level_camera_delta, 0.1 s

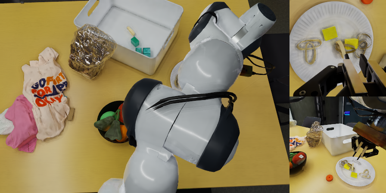R 225 899 501, -34 94 -3, -94 -34 -2, 23. Camera 1014, 0 92 40, 100 0 0

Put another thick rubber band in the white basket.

R503504506502499500501
